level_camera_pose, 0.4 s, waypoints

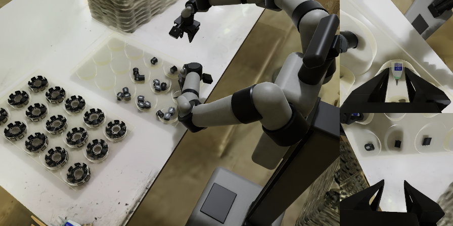R 78 951 1101, 0 100 0, -80 0 60, 49. L 79 1089 875, 0 100 -1, 19 -1 -98, 37. Camera 1110, 0 82 58, 100 0 0
R519738525500600500420500560049 L520772469500600499519499402037

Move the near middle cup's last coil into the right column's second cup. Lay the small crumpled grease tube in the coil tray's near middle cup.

R520738525500600500420500560050 L520757467499600499519499402038
